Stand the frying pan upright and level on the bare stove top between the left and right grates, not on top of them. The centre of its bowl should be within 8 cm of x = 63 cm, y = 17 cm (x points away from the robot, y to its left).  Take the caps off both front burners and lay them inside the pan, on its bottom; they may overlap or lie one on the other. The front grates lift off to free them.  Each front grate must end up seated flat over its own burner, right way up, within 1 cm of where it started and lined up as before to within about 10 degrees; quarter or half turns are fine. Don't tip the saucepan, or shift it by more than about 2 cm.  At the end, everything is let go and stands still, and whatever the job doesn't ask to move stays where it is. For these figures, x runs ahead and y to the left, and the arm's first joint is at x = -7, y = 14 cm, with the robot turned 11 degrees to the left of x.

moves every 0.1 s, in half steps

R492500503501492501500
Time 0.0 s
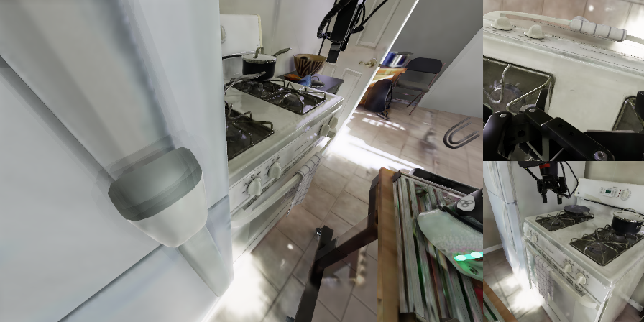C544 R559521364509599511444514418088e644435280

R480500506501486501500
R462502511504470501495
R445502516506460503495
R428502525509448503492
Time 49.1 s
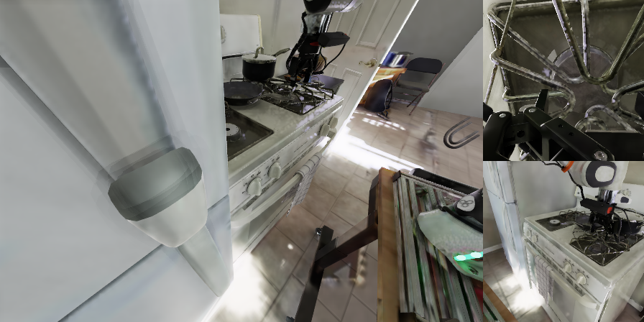C544 R563556423502600499421501439089e609449321

R496514499
R496508499
R494504497
R494504497
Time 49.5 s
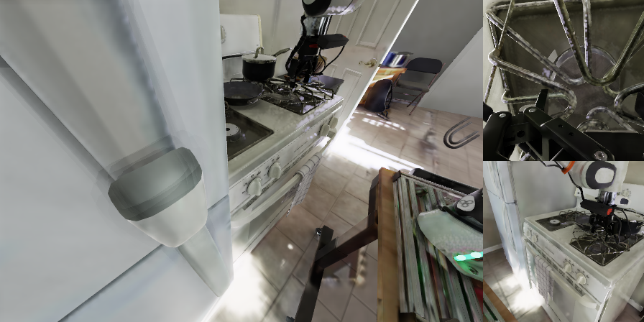C544 R563557423502600500421501439089e609449321

R494504497
R496504496
R497504494
R497502494
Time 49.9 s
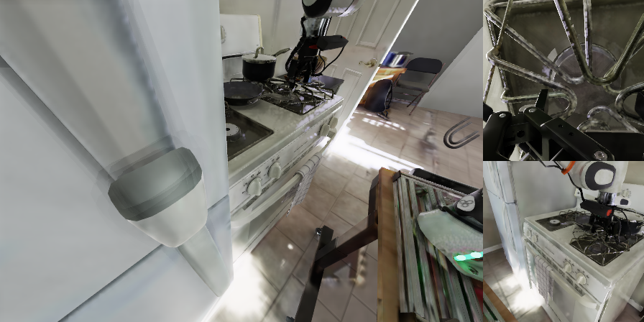C544 R562558423501600500420501440089e609449321

R497498494
R499496496
R499496496
R501496496
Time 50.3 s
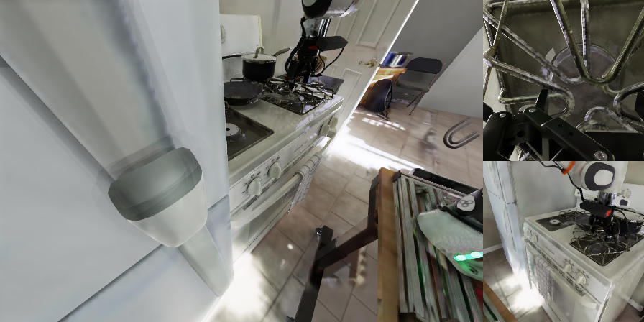C544 R562558423501600500420500440089e609449321

R501496496
R503496497
R503496500
hold
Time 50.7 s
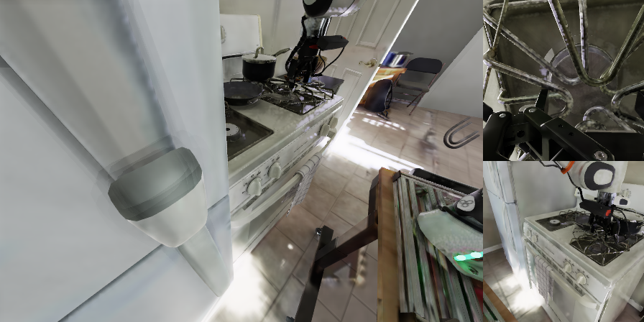C544 R562558423500600500420500440089e609449321

hold
hold
R500502500499498499460
R500502500499498499460
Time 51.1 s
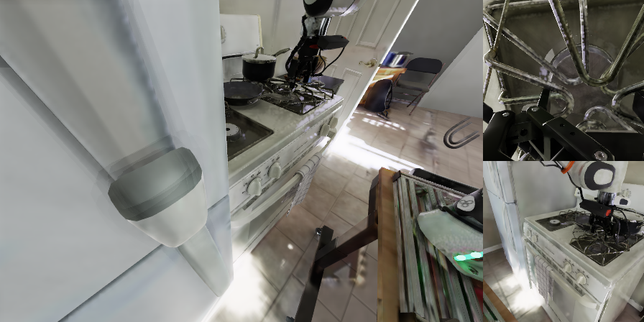C544 R562557423500600500420500440080e610449321

R500502500499498499460
R501502501499498499460
R503502500499500499460
R503502500499500499460
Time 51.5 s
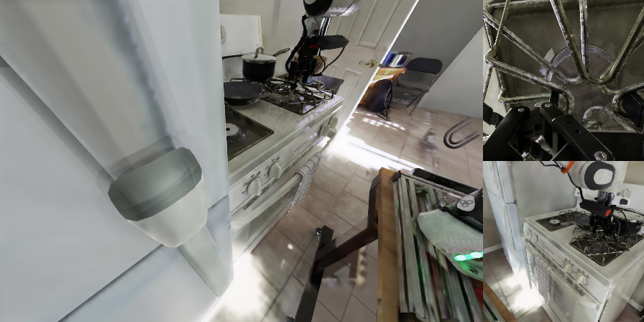C544 R562557423500600500420500440068e610449321

R503502500499500499460
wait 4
R501482499
R501462499
R503426497
R501390499
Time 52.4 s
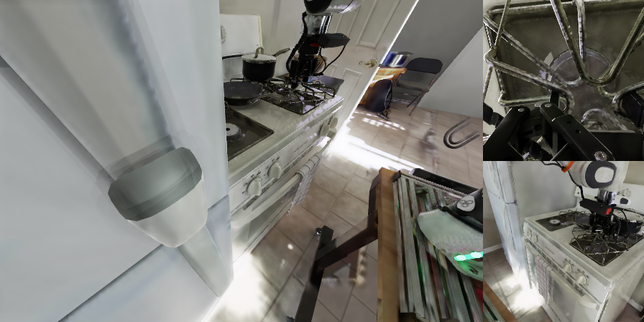C544 R562555421501600497420499439068e610448320

R489366492504498501490
R477352481507498501490
R450374454507492501490
R421404429506488500490
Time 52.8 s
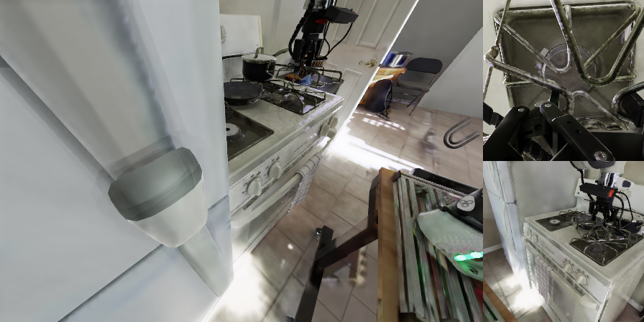C544 R559540418500600497423498436068e613445317

R397438408507484498490
R385460397507484498490
R384472393507484498490
R388476391506484500490
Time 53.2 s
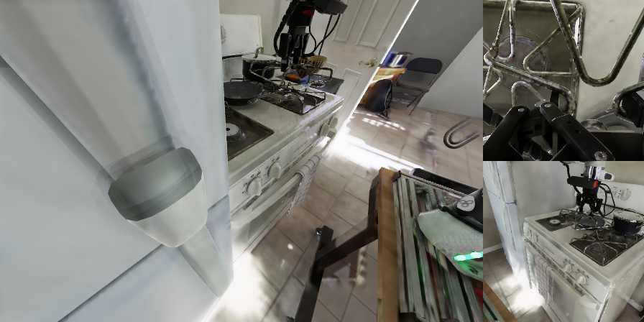C544 R541537403501600497431498427068e612444312

R394474394507484501490
R394470397507484501490
R394470397510486501490
R392468398510486501490
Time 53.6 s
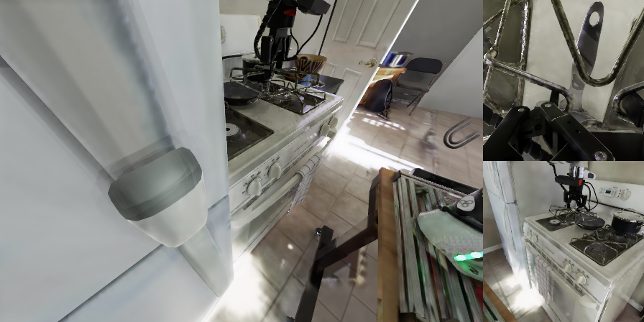C544 R524538386501600496440498420068e609444308

R388468400509486503490
R385468403509484503490
R381468407509484503490
R377472411509484503490
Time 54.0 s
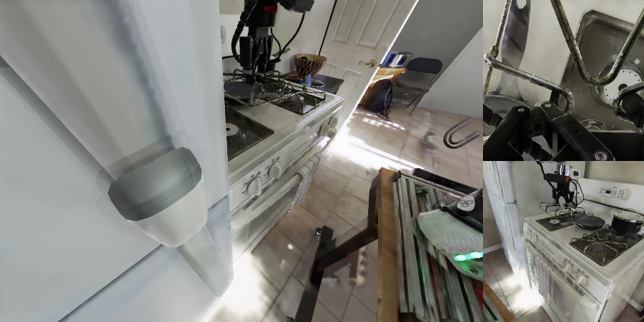C544 R508537368501600497450497413068e605444305

R380484417507486501490
R384494424507486501490
R406518445508490500490
R426536464508496500490
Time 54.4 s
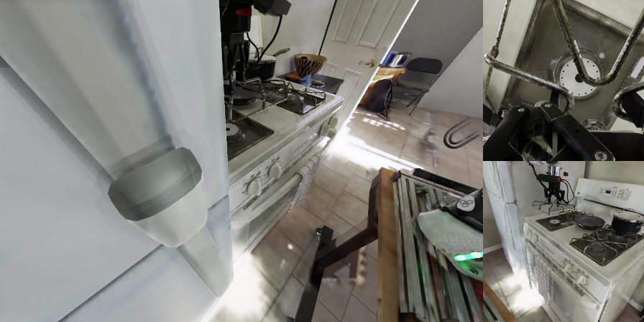C544 R494540354501600496460497409068e598447304

R449554490508502500490
R463566506509506503490
R471562516509506506490
R475556517510506507490
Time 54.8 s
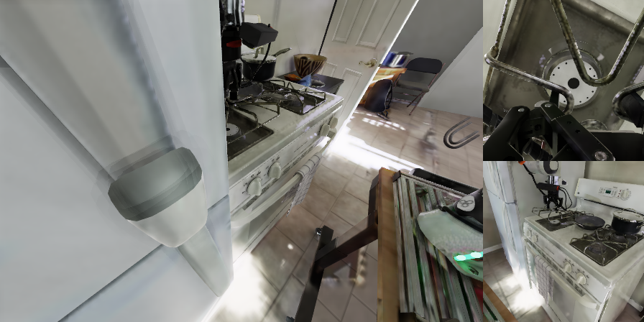C544 R491552353503600496461498408068e593451305

R482542519510506507490
R486530520509506506490
R489520523509506506490
R488516524509506508490
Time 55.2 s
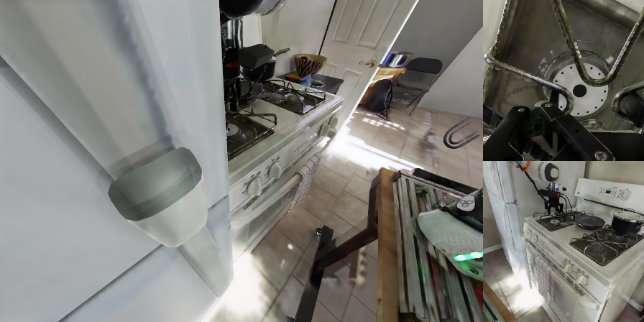C544 R491560354504600496460498408068e590454307

R486504520509504508490
R488494516509504508490
R486484512507502507490
R486480509507502507490
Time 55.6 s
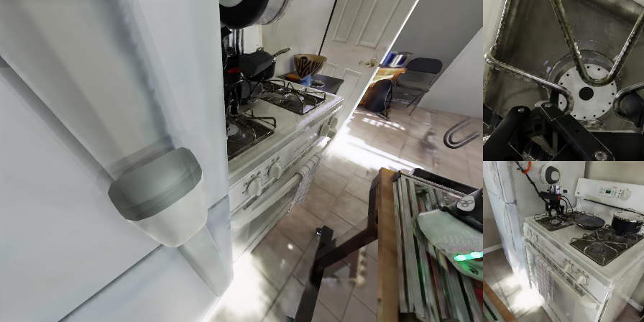C544 R491563355503600497459498409068e590454307

R485478507507502507490
R485478507507502507490
R489480506507502504490
R494482503506502503490
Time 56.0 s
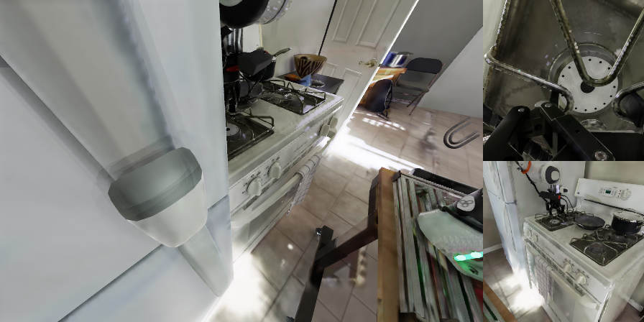C544 R490562356501600499459499409068e590454307

R497486500
R500492497
R500498497
R503502497
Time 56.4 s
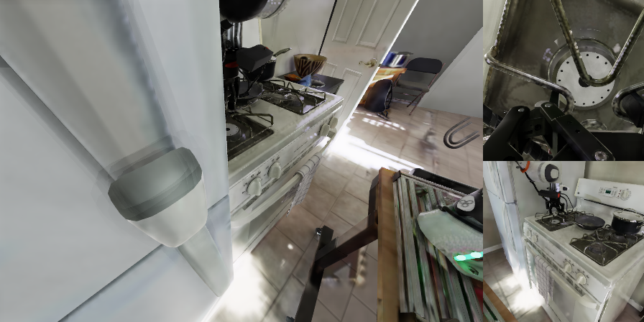C544 R489560356500600500459500409068e591453307

R506504500
R504504501
R504502501
hold
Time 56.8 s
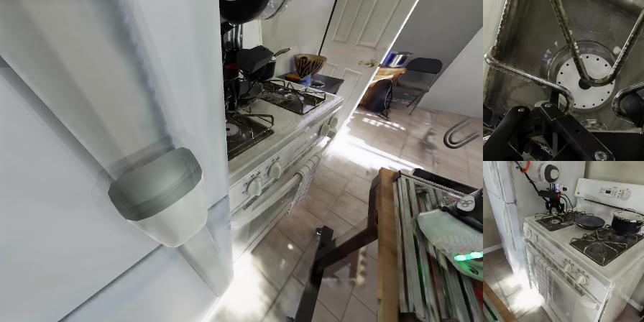C544 R489560356501600500458500409068e590453306

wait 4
R500510503
R501520504
R503526506
R502530507
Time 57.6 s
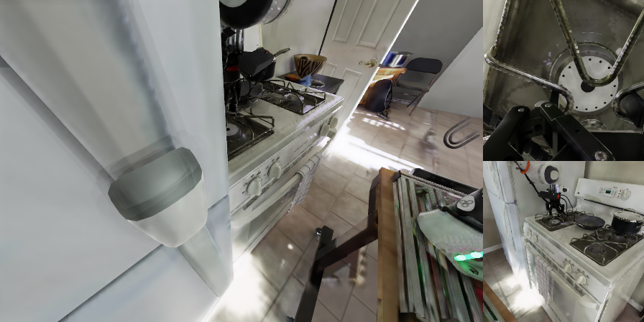C544 R490562356500600500458500409068e590453306

R497530506
R494528506
R492528506
R492528506
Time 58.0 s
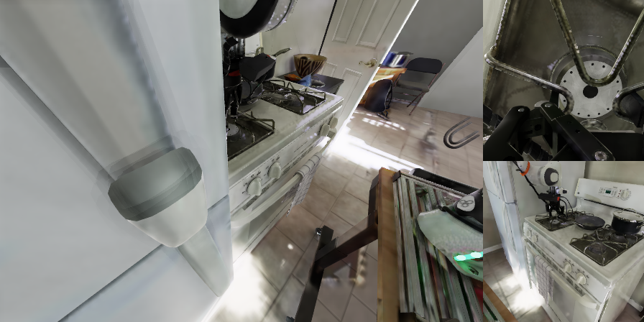C544 R491564356500600500458501409068e590454307

R492524506
R492520506
R492516506
R492512506
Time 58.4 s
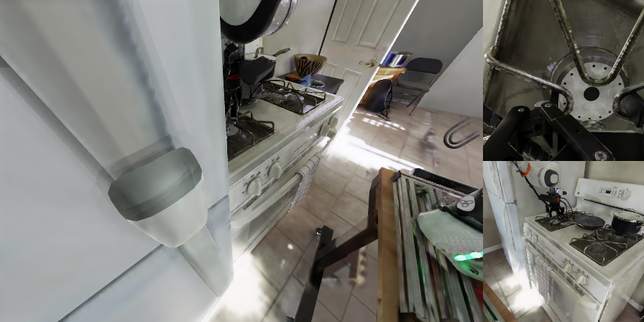C544 R491566356501600500458501409068e590454307

R492510506499500501521
R492508506499500501521
R493506504500500500521
R493506504499500499517
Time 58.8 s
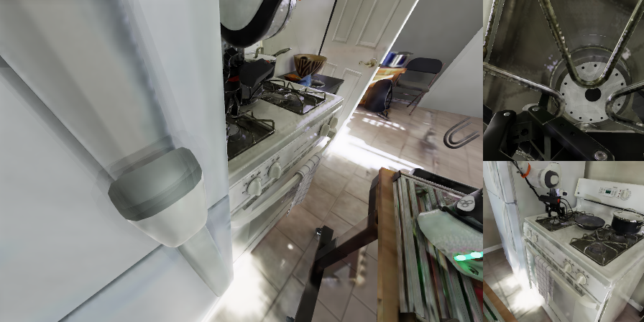C544 R490567357500600501458501409084e589455307

R494500503
hold
R501504499
R501506496
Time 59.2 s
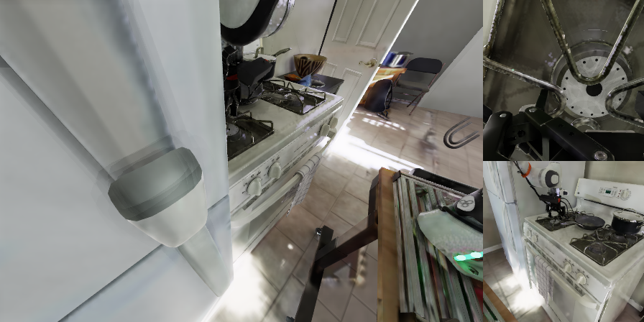C544 R489566358500600501458501409088e589455307

R501506496
R501506496
R501506496
R501506496
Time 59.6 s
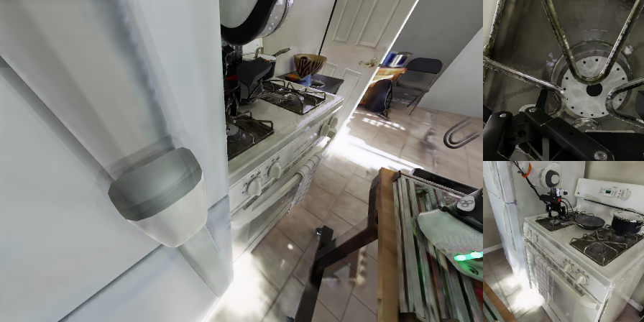C544 R489566358501600500458501409088e588455308

R501506496
R501504496
R501500496
R503498497
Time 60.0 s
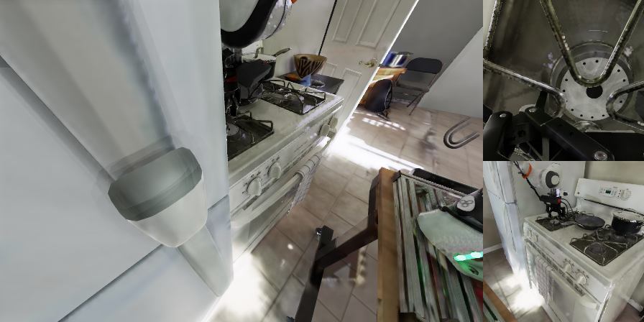C544 R489567357501600500458501409088e588456308

R503496497
R503496497
R503496497
R503496497
R503496497
R503496497
R503496497
R503496497
R503496497
R503496497
R503496497
R503496497
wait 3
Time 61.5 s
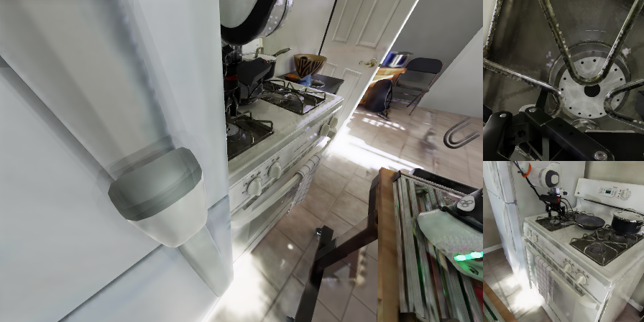C544 R489566357501600500458500409088e588455308

R504504501
R504506501
R501504501
R501504501
R501504501
R501504501
R501504501500500500460
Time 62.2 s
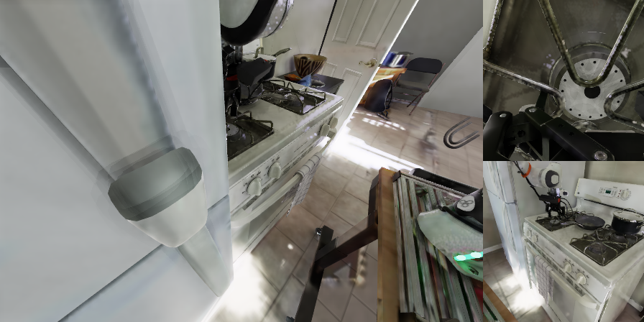C544 R490567357501600500458500409087e589455308

R500504503500500500460
R499502501500500500460
R497504497500500500460
R497506494500500500460
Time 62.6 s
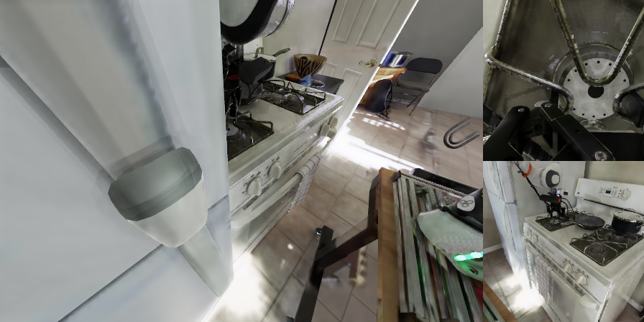C544 R490566358501600500458500409068e589455308

R497506494500500500460
R497506494500500500460
R497506494
R497506494
R497506494
R497506494
R497506494500500500521
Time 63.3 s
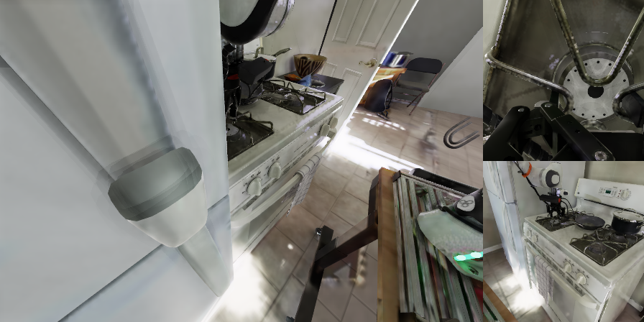C544 R490566358501600500458500409068e589455308

R497506494500500500521
R497506494500500500521
R496502501501500501513
R496494510
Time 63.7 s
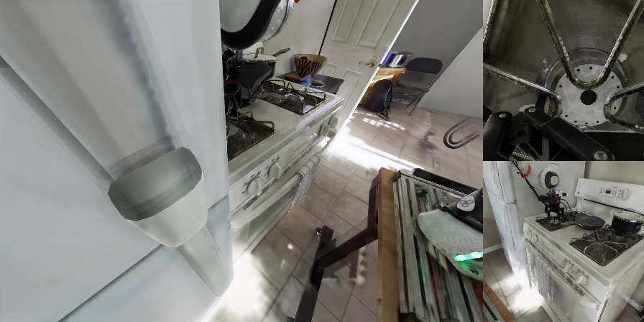C544 R490568355501600499459500409089e588455307

R495492514
R495492514
R495492514
R495492514
R495492514
R495492514
R495492514
R495492514
R495492514
R495492514
R495492514
R495492514
R495492514
R495492514
R495492514
R497472514
R497452514
R500420514
R506390514
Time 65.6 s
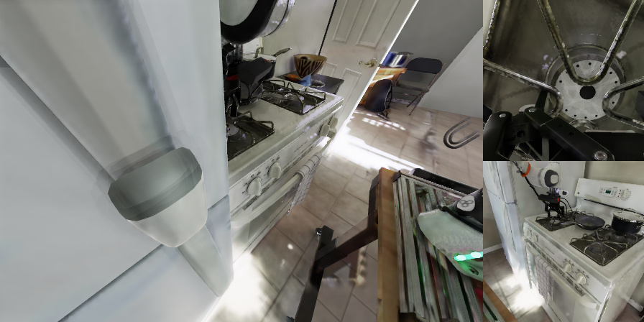C544 R489564356500600499459500409089e590454307

R523374525
R542374538
R573398565
R598422589
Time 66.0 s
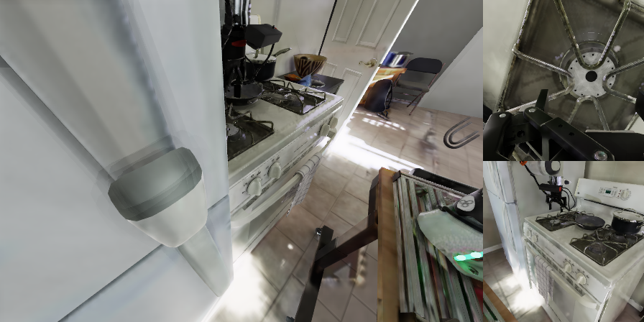C544 R494549360499600500458499409089e596449306

R621452608
R633474615
R639484615500500497500
R638486611
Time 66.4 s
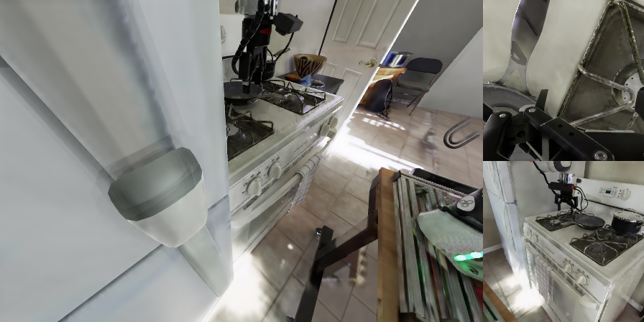C544 R511546379500600500457500410089e603446308

R633484610499500499500
R629482608
R626482608499500501500
R626482608
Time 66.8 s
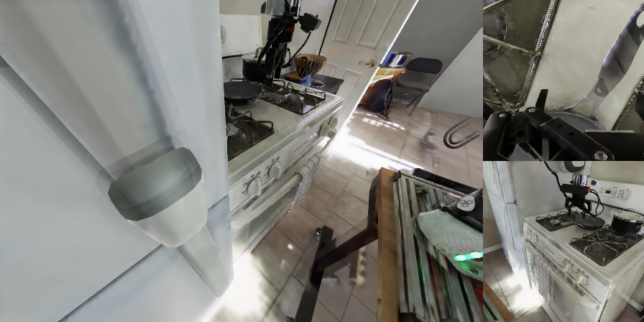C544 R531546396501600500456500410089e608445312

R625484610
R625484610500500503500
R611498599
R596510590
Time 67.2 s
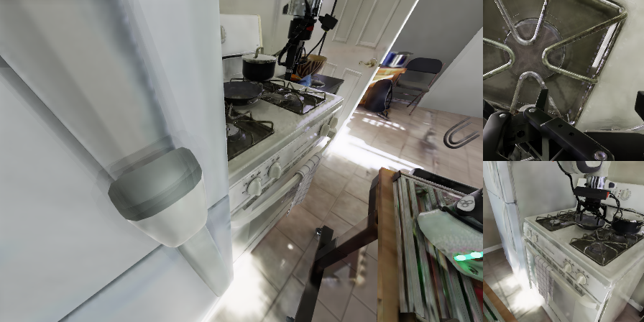C544 R549546412500600499455500411089e612445316

R572528575
R553544566
R536560557
R531568552
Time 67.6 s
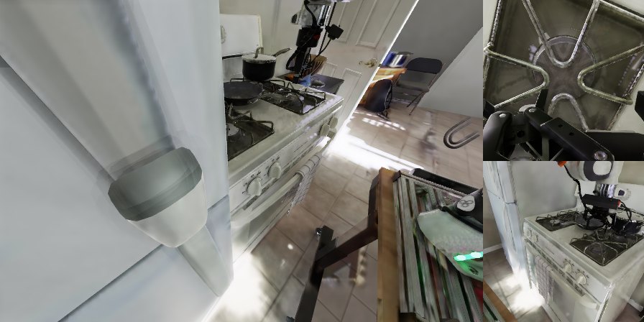C544 R558552419500600499455499411089e612447320

R523564542
R520556536
R513532529
R507512524
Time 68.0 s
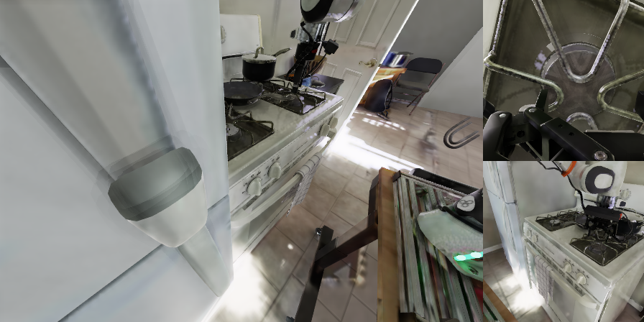C544 R561561422501600498455499411089e610450324

R503498520
R502490518
R502490518
R504490515
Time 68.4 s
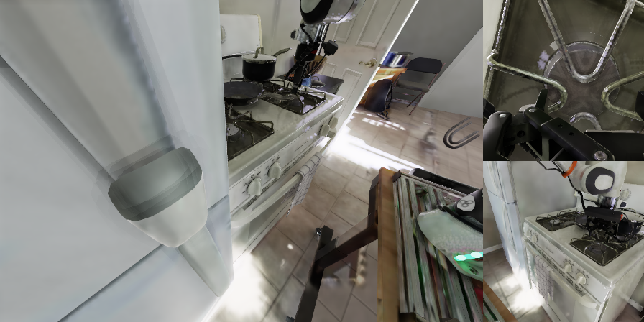C544 R561561423500600499456499410089e610450324

R503492511
R502496507
hold
hold
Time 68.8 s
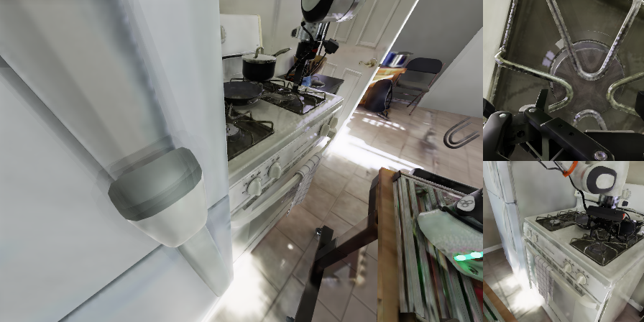C544 R562561424500600500456500410089e610450324

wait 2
R499508499
R497516500
R497524500
R497530500
R497532500
R497532500
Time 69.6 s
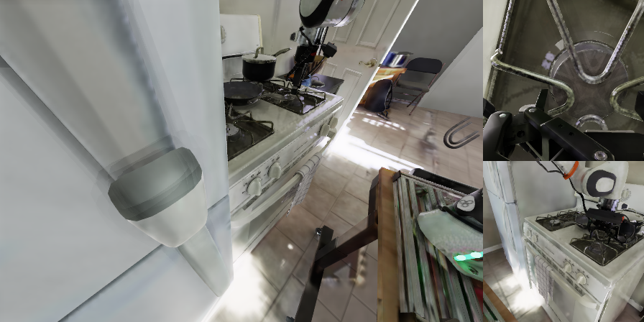C544 R561564425500600500456500410089e610451325

R496524499
R497516497
R497510497
R497506497
